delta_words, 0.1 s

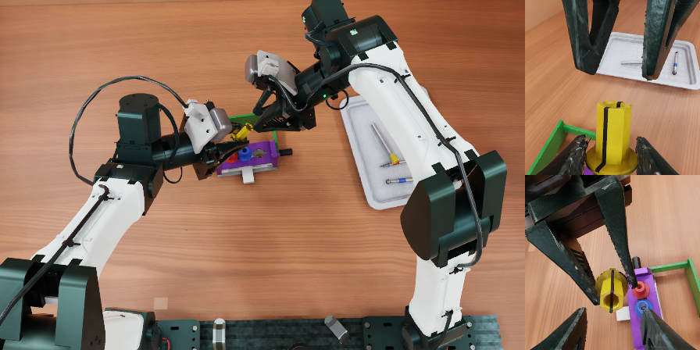R -15 679 335, -75 63 -18, -3 25 97, 32. L -54 720 320, 85 36 38, 40 1 -92, 28. Camera 892, -2 95 33, 100 2 0

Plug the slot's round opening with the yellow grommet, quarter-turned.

R left 7 down 8 near 3 tipnear 1 open 1 L close 28
